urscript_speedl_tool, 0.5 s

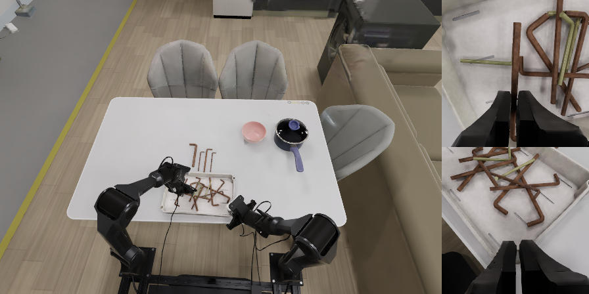R 51 992 341, -48 72 50, 72 0 70, 2. L -183 994 421, 2 100 5, 93 0 -36, 5. Camera 1045, 0 83 56, 100 0 0

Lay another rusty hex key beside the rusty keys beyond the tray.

speedl(in_tool([0.000, 0.000, 0.000, 0.00, 0.00, 0.00]), a=5) # right
rq_move(247) # right
speedl(in_tool([-0.002, -0.001, 0.004, 0.00, 0.00, 0.00]), a=5) # left
rq_move(255) # left
